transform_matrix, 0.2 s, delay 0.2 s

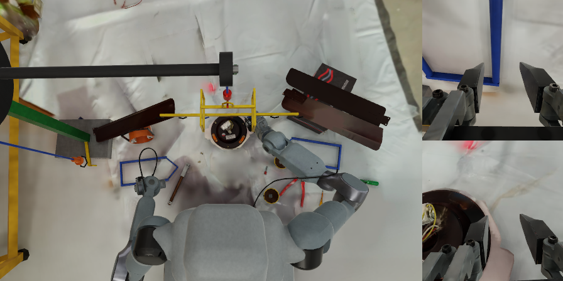R 531 -104 143, 60 31 -74, 48 -88 2, 35. L 180 490 54, 6 48 -87, -98 -13 -13, 37. Camera 127 -7 1591, 19 7 -98, 1 -100 -6
right matrix: 0.637 0.483 0.600 0.531 0.368 -0.875 0.314 -0.104 0.677 0.021 -0.736 0.143; gripper: 0.035
left matrix: 0.175 -0.983 0.058 0.180 -0.867 -0.126 0.482 0.490 -0.467 -0.134 -0.874 0.054; gripper: 0.037

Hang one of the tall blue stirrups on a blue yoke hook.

right matrix: 0.472 0.705 0.529 0.499 0.563 -0.703 0.434 -0.096 0.678 0.093 -0.729 0.157
left matrix: 0.175 -0.983 0.058 0.180 -0.867 -0.126 0.481 0.490 -0.466 -0.135 -0.875 0.054; gripper: 0.036
